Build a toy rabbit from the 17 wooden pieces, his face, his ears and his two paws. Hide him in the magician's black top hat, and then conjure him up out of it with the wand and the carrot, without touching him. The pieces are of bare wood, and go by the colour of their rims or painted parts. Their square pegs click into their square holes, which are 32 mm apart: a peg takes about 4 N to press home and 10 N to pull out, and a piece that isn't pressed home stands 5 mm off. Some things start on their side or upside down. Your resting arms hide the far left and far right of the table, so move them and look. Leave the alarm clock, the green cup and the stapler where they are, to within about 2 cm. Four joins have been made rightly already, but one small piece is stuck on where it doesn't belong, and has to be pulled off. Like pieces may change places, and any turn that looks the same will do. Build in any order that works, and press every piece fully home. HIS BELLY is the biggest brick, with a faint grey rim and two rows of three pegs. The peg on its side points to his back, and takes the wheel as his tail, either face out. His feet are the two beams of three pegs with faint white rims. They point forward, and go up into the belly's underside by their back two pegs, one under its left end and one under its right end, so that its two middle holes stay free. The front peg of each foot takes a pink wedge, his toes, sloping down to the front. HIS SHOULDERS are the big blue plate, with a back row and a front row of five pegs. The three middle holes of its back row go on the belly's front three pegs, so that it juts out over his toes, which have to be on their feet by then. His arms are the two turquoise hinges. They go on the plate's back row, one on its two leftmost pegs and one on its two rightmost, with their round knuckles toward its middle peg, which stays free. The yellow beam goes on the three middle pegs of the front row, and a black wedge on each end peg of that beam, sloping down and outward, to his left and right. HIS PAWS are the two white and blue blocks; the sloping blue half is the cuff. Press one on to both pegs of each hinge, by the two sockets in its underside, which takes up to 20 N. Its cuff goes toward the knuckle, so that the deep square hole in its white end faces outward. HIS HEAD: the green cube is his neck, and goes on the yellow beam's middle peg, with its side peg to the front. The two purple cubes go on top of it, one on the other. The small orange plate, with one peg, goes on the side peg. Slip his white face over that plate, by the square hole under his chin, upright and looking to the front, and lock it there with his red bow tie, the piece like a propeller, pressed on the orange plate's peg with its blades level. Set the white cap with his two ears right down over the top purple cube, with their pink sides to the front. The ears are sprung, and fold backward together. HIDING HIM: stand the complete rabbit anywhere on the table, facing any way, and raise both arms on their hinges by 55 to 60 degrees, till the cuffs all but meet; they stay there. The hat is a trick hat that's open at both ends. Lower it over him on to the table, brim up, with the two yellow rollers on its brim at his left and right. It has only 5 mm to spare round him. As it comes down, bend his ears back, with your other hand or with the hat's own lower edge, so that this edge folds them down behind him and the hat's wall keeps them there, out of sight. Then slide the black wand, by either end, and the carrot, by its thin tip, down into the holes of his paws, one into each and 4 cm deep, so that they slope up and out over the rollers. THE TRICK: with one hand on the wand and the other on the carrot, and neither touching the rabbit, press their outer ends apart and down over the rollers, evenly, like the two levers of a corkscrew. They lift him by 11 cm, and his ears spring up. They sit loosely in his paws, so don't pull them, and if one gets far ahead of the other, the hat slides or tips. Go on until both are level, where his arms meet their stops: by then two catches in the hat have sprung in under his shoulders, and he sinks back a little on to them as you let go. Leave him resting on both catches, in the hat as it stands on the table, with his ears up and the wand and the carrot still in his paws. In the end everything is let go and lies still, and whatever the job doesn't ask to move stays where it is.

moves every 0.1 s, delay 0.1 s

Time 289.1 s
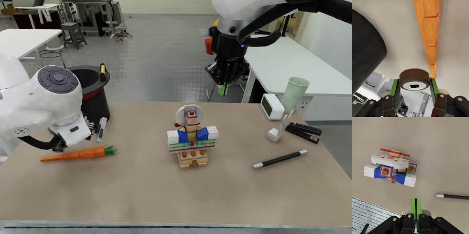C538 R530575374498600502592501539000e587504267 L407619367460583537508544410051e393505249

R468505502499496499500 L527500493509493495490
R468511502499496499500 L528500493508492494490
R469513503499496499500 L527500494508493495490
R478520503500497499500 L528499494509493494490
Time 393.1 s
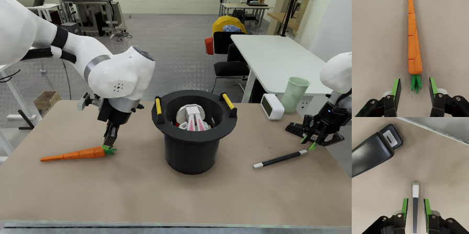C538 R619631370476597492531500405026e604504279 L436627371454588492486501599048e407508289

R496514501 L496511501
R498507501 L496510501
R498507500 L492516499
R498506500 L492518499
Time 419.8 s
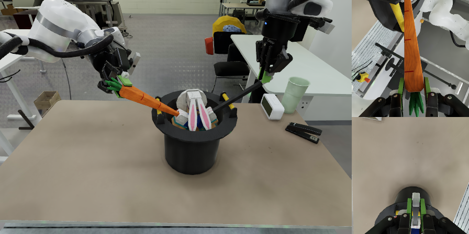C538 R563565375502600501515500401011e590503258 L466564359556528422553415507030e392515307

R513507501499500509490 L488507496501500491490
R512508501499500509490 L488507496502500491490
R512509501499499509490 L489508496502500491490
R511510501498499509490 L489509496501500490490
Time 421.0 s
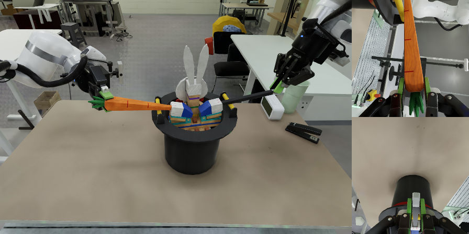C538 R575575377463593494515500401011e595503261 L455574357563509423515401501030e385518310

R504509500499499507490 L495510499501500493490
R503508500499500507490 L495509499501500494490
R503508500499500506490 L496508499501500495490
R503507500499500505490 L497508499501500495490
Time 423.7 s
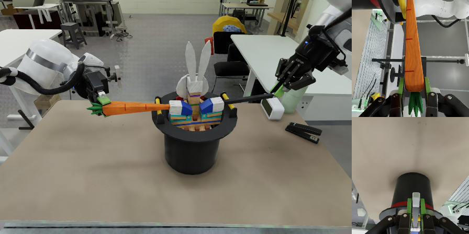C538 R575577377459591494516501401011e596503262 L454576356564506423511401501030e383519311

R498495499500500497490 L503495501500500503490
R500497499 L502497501
R500498499 L502498501
R500498499 L502499501
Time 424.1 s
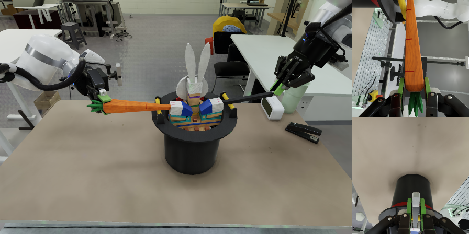C538 R575576377462592494516501401011e595503262 L454575356563509423515401501030e384518310

R500498499 L502499501
R500498499 L502499501
R500498499 L501499501
hold
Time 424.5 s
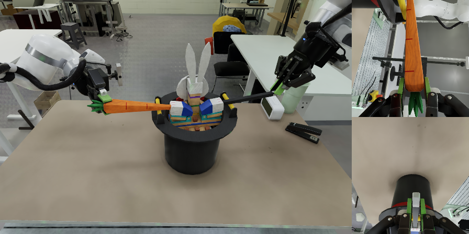C538 R575575377462592494516500401011e595503262 L454575356563509423515401501030e385518310

hold
hold
hold
hold
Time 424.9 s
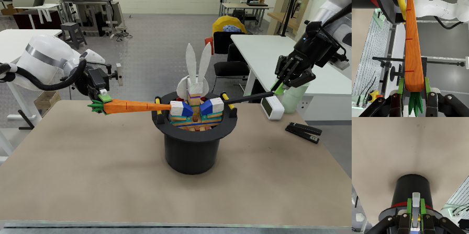C538 R575575377462592494516500401011e595503262 L454575357563509423515401501030e385518310

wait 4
R499500500500500500527 L500499500500500500526
R499500500500500500527 L500499500499500500526
R500500500500500500526 L500499500499500500526
R503501501501501499518 L499501499500501501518
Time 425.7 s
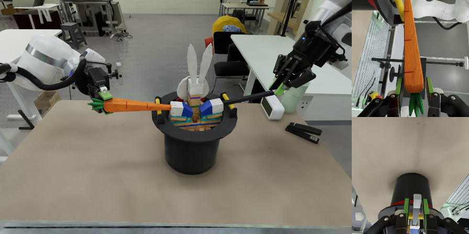C538 R574575377462592494516500401029e595503261 L455574357564508423514401502046e385518310

R503501501501501499509 L498501499500501500510
hold
R502496500 L497501503
R504491501 L494500507
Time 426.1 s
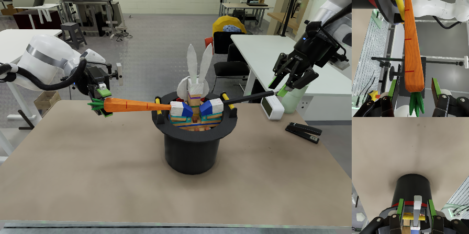C538 R575575377462592495516501401038e595503261 L454575357563508423514401501056e384519311

R507484501 L489498513
R509480500 L485497516
R510477501 L483497520
R509477501 L484498519
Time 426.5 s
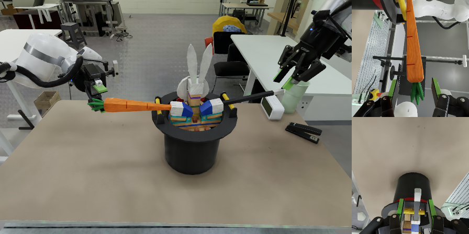C538 R578567377462592495515501401038e596503261 L449574364563508423514401501056e382522315

R508480501 L487498516
R505490501 L493499508
R504493501 L495498506
R504492501 L495498507
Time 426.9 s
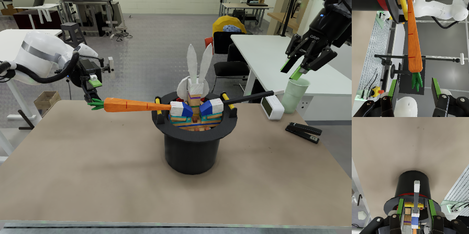C538 R580562378462592495515501401038e596503262 L445574368563508423514401501056e379526318

R505489501 L493499509
R505491501 L494500507
R504494501 L495499505
R503494501 L496498505
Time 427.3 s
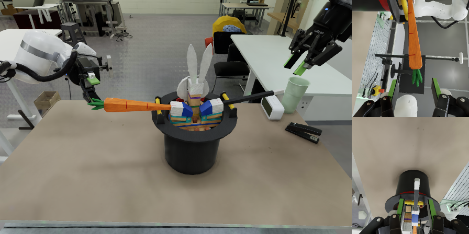C538 R582558378462592495515501401038e597503262 L443573371563507423514401502056e378528320

R503493501 L495499506
R503494501 L496500506
R503496500 L498500503
hold
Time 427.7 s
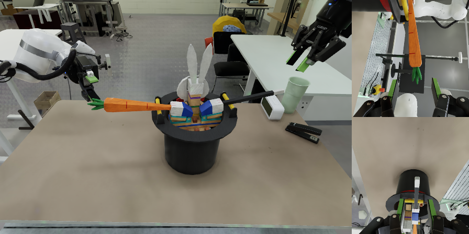C538 R583556378462592495515501401038e597502263 L441573373563507423514401502056e377529322

hold
hold
hold
hold
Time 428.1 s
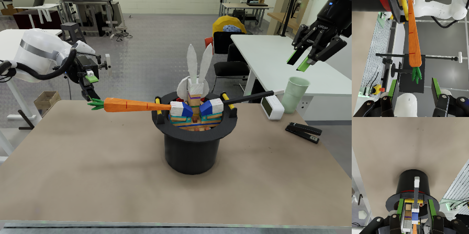C538 R583556378462593495515501401038e597502263 L441573373563508423514401501056e377530322

hold
hold
hold
hold
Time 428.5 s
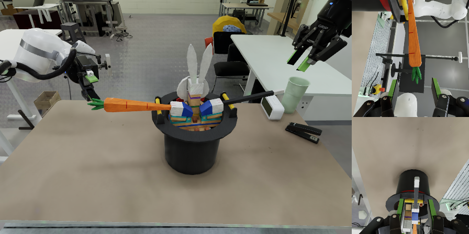C538 R583555378462593495515501401038e597502263 L441573373563508423514401501056e377529322

hold
hold
hold
hold
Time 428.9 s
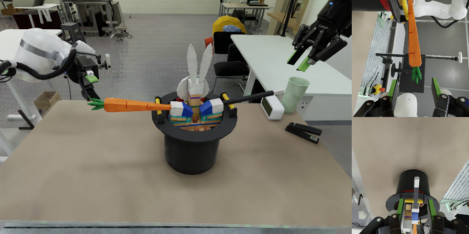C538 R583555378462593495515501401038e597502263 L441573373563508423514401501056e377529322

done
